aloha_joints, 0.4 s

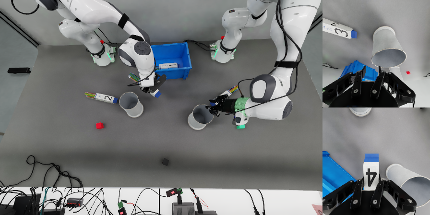R joints 27 18 23 -113 -11 128 7, 393 -67 172, 2 -1 -100, 77 -63 3, 42. L joints 1 21 -11 -105 -33 104 -51, 519 295 207, -37 -52 -77, 82 -57 0, 47. Camera 801 35 941, -34 -4 -94, 0 100 -4
[0.015, 0.360, -0.188, -1.839, -0.571, 1.815, -0.890, 0.53, 0.472, 0.308, 0.401, -1.970, -0.187, 2.231, 0.120, 0.47]

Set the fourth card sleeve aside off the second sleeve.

[0.015, 0.360, -0.188, -1.839, -0.571, 1.815, -0.890, 0.52, 0.605, 0.707, 0.420, -1.649, -0.354, 2.258, -0.113, 0.02]
